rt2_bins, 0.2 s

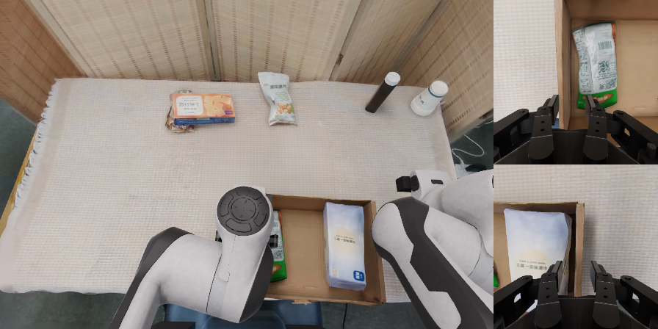R 355 -357 178, 3 4 -100, -2 -100 -4, 34. L 313 -18 168, -1 -2 -100, -6 -100 2, 34. Camera 232 -15 858, 38 0 -93, 2 -100 1

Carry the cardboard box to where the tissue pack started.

0 128 128 128 128 128 128 152 128 128 128 128 128 127 154
